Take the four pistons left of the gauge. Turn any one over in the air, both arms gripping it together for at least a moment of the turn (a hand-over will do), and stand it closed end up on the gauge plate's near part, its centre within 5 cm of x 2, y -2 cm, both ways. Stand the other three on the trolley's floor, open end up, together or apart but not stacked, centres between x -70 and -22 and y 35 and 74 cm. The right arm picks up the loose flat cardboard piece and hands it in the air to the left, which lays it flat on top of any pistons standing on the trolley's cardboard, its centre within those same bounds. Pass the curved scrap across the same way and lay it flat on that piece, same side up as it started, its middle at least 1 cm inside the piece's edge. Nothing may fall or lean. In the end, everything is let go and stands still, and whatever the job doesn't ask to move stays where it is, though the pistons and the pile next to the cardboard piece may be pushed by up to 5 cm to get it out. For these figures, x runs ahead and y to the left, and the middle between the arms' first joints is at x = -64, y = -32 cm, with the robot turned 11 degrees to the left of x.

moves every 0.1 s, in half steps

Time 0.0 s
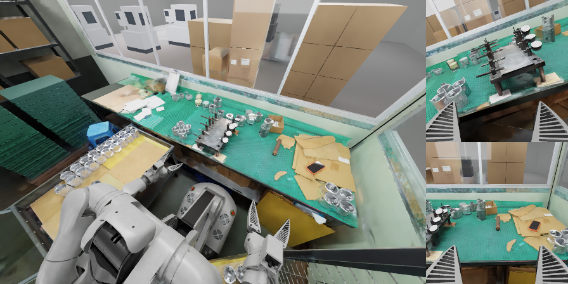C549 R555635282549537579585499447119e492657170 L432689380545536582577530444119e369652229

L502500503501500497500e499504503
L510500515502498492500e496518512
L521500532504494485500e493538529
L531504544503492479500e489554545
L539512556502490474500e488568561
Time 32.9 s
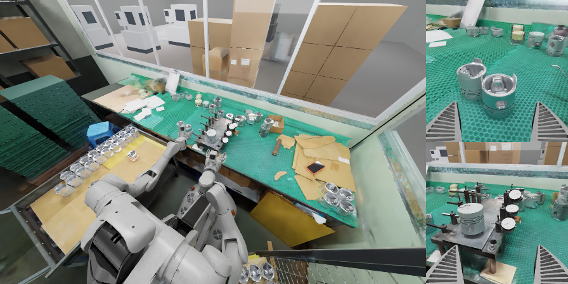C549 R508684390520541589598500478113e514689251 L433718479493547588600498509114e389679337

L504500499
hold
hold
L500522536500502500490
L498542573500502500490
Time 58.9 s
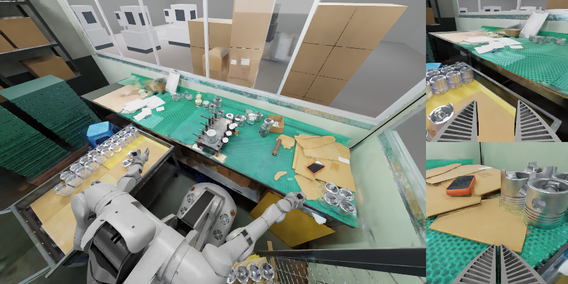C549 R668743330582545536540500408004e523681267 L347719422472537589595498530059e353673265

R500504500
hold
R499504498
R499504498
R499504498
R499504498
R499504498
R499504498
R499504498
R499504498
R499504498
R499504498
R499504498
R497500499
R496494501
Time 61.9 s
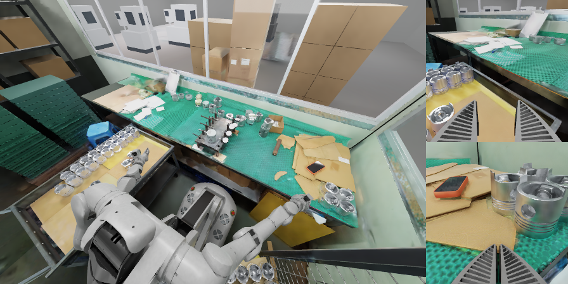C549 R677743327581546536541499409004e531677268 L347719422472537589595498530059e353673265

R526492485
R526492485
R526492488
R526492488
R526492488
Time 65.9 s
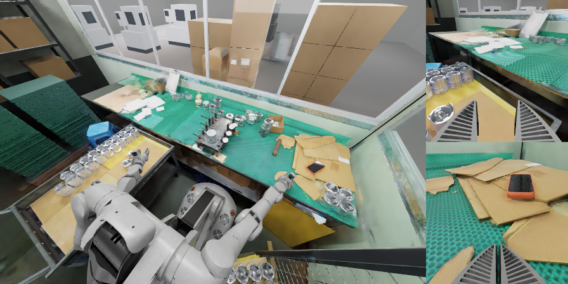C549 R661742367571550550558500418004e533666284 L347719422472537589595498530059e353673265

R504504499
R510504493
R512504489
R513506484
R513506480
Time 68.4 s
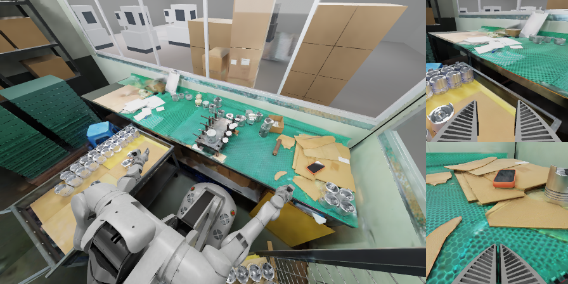C549 R650742346571550550558500419003e516685264 L347719422472537589595498530059e353673265

R499468510488514496527
R515460526479522490527
R520454542481522489530
R519466536484520491518
R509482525492510496510
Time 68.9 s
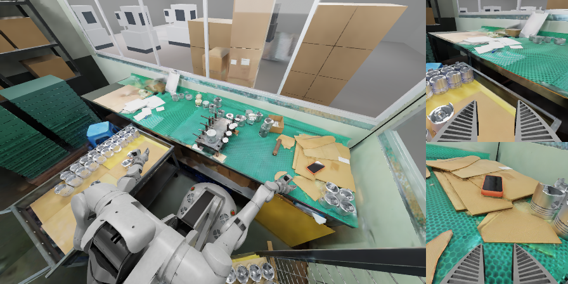C549 R653734350581550529543482411044e516679276 L347719422472537589595498530059e353673265

R501490516
hold
hold
hold
R512508528508492504483
R524518554516484509483
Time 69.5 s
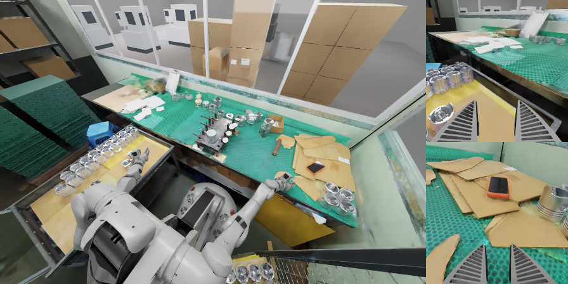C549 R654735355579551534547486413031e518677278 L347719422472537589595498530059e353673265

R536518558521482510475
R539516556520482508484
R535516542513486506490
R530516528511492505500
R520514516507496503500
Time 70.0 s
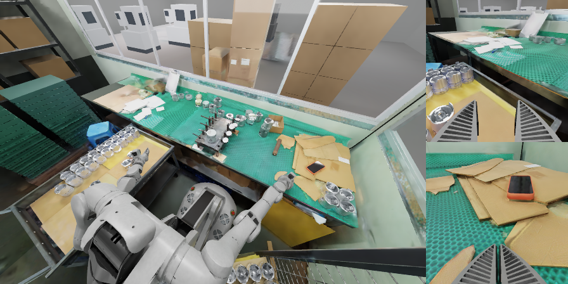C549 R660741367571550550558499419004e531668282 L347719422472537589595498530059e353673265

R512510507
R507508500
R504506499
R507504493
R511506488
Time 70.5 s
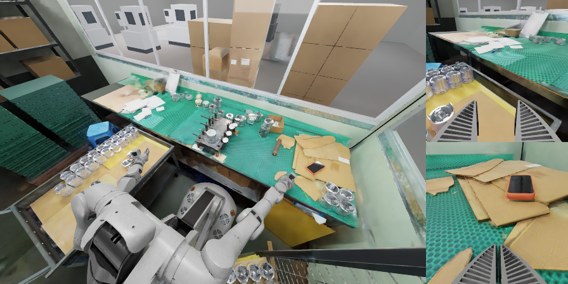C549 R662742367570550551558500419003e534664284 L347719422472537589595498530059e353673265

R515506483
R516506480
R500500500500500500500
R500500500
R492502506
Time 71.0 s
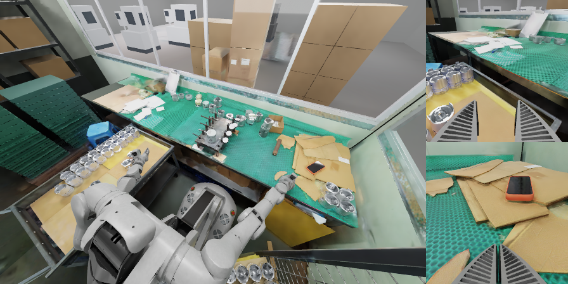C549 R663742367571549551558500419003e535663284 L347719422472537589595498530059e353673265

R493502504
R494506502
R498508497
R498506497
hold
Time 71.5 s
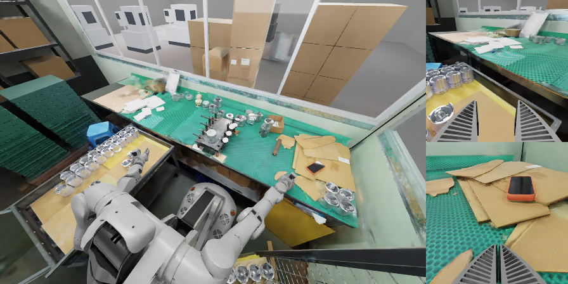C549 R662742368571549551558501419003e535664285 L347719422472537589595498530059e353673265

hold
R498506497
R498504497
hold
hold
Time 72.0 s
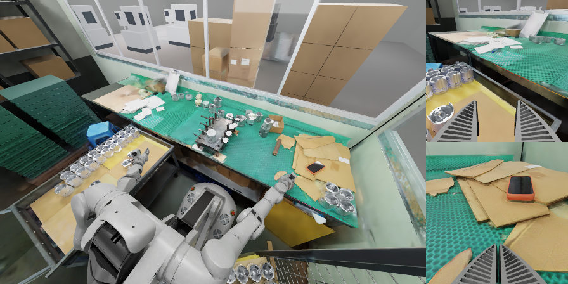C549 R662742367571549551558500419003e534664284 L347719422472537589595498530059e353673265

hold
hold
R504504495499500503500
R509506492
R513504484
R514506478
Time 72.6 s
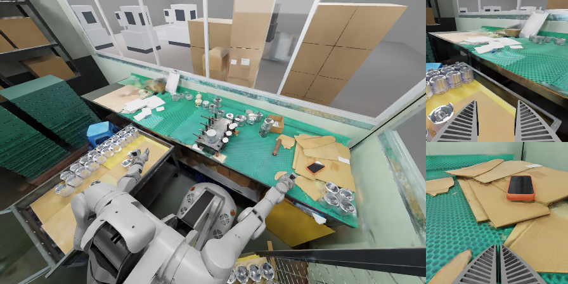C549 R663742367570550552559501419003e535663285 L347719422472537589595498530059e353673265

R500500500
R500500500500500500500
R491500511500498500505
R496500508
R496500505
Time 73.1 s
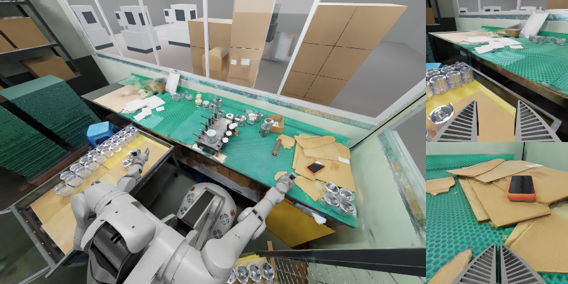C549 R662742368570550552559501419003e535663285 L347719422472537589595498530059e353673265

hold
hold
hold
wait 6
R506502494500502500500
R510502486500504500500
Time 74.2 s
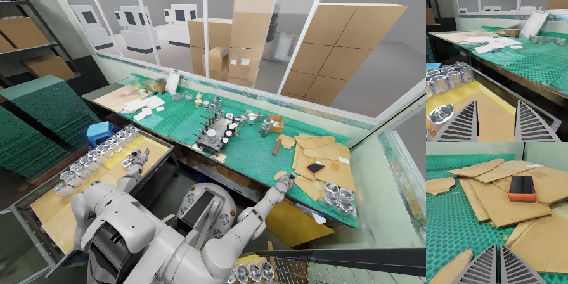C549 R662742368570550552559501419003e535663285 L347719422472537589595498530059e353673265

R514502481
R517504475
R508504473
R501504473
R495504470
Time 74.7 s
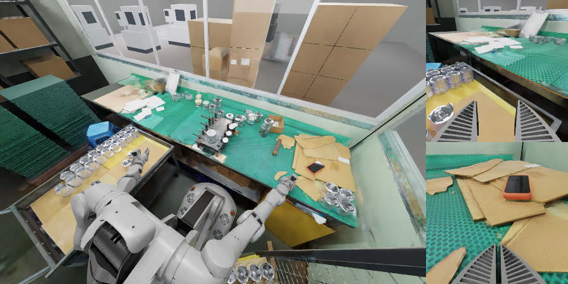C549 R663742364570550552559500419003e534666282 L347719422472537589595498530059e353673265

R491506468
R489506469
R489506469
R489506469
R489506469
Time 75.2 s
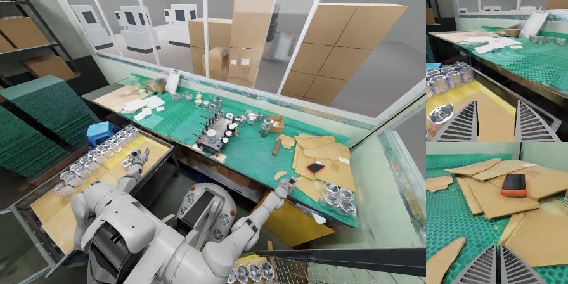C549 R659742360570549552559500419003e528674275 L347719422472537589595498530059e353673265

R489506469
R489506469
R492506469
R492506469
R492504469
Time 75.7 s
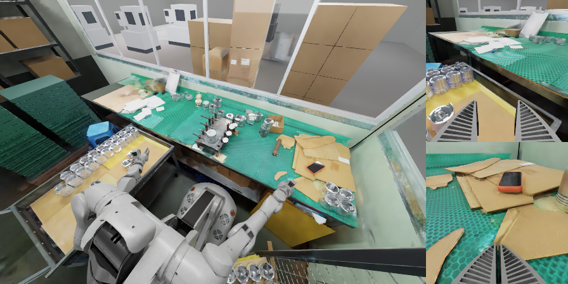C549 R655743355570549551559500419003e524679270 L347719422472537589595498530059e353673265

R491504468
R492504467
R493504468
R491504472
R488502474
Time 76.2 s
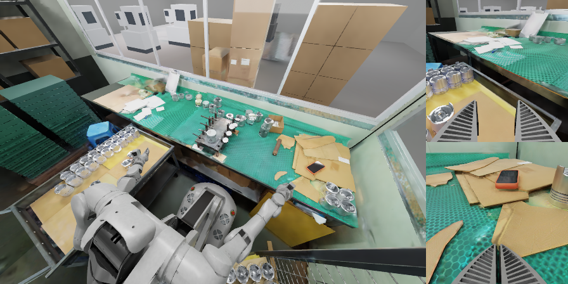C549 R652743350570550551559500419003e520683266 L347719422472537589595498530059e353673265

R487492484
R487482494498504501500
R503466505489516495528
R519456514479524490528
R519452528481522489530
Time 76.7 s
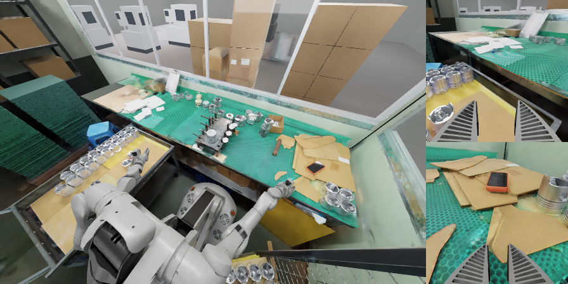C549 R653737348578551536548488413033e516682270 L347719422472537589595498530059e353673265

R519462526486520490517
R509480518494510494509
R504486514
R505494504
R504494502
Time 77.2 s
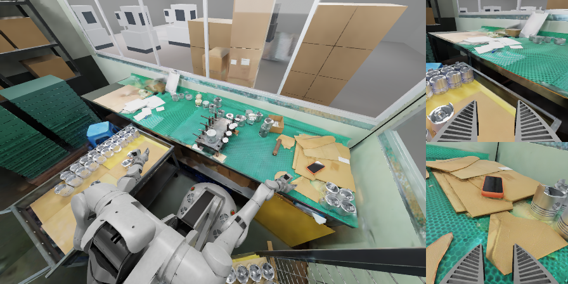C549 R654734351582550529542482411045e516678278 L347719422472537589595498530059e353673265

R504494502
R504494502
R504494502
hold
hold
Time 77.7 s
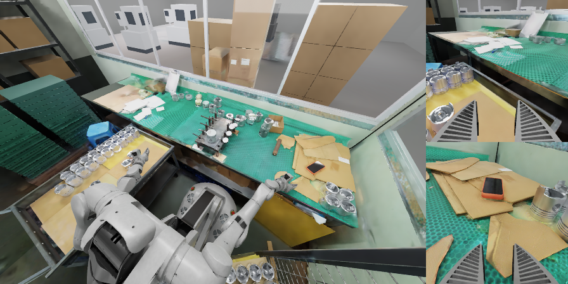C549 R654734351582550529542483411045e517677278 L347719422472537589595498530059e353673265

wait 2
R523510513
R545522528
R547522527
R538518521
R521516510
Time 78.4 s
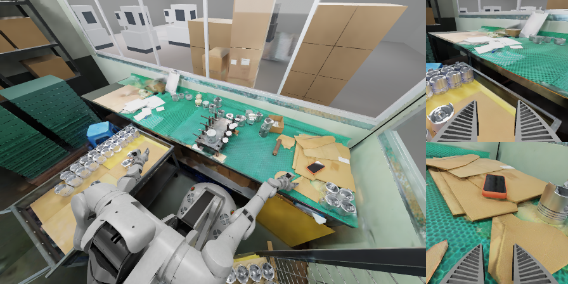C549 R662739356582550529542482411045e525670284 L347719422472537589595498530059e353673265

R511512505
R504512499
R503510498
R506506494
R505506489
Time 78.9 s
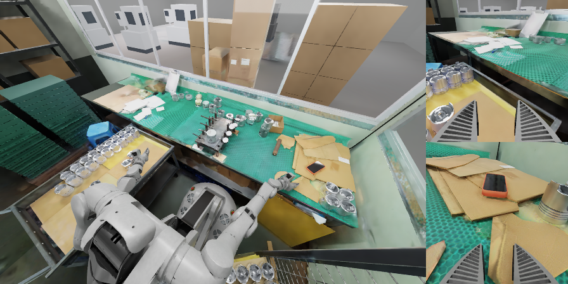C549 R664741356582549529542482411045e528667286 L347719422472537589595498530059e353673265

R508508483
R509508477
R501510473
R493512471
R483514471
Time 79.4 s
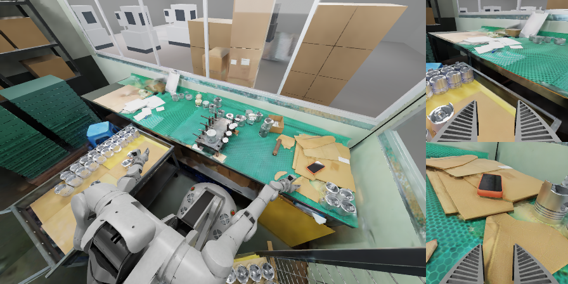C549 R664741352582549530543483411046e526671282 L347719422472537589595498530059e353673265

R478512467
R476514463
R477514462
R478514464
R477514462
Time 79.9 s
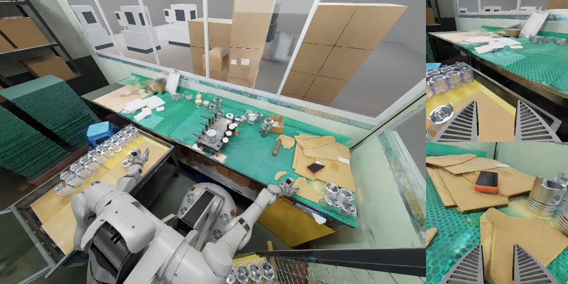C549 R659741346582549530543483411046e520678276 L347719422472537589595498530059e353673265

R479512461
R479512461
R482512462
R483512461
R483512461
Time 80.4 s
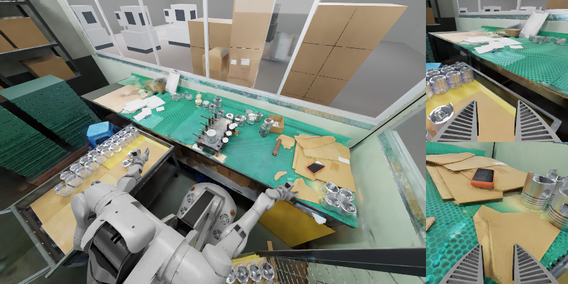C549 R655741340582549530543483411046e515683269 L347719422472537589595498530059e353673265

R482512459
R482510459
R485510459
R487510458
R487510458
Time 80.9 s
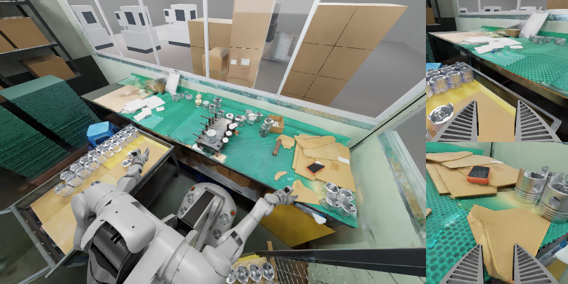C549 R651742332582549530543483411046e510686263 L347719422472537589595498530059e353673265

R488510460
R487508463
R483502475
R480498487
R478486481496496498500
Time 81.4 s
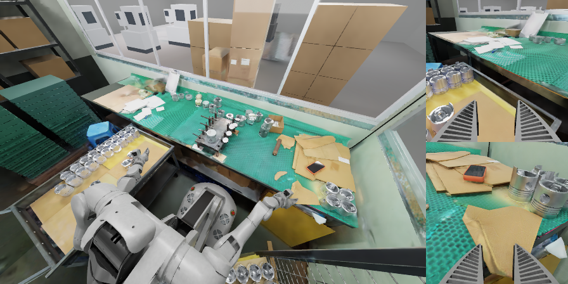C549 R648740327582549530543482411046e506689257 L347719422472537589595498530059e353673265

R477476472496488493500
R469478442495474482500
R460484414494464473500
R464498413491468475500
R474504431492478481500
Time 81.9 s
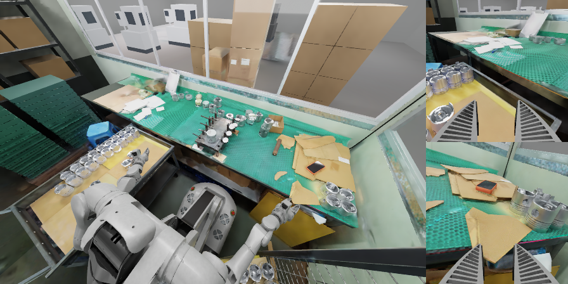C549 R641734314581536547557471423046e500692232 L347719422472537589595498530059e353673265

R485506462496488491500
R494508480
R500506493
R501504494
R499502496
R499502496
R499502496
